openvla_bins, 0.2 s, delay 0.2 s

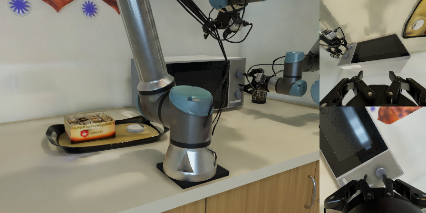R 432 -136 1450, -54 -20 82, 40 -91 5, 55. L 236 -298 1208, -23 46 86, -95 7 -30, 87. Camera 372, 0 -97 -23

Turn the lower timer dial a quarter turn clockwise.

128 135 130 144 133 105 163 128 128 128 128 128 128 254
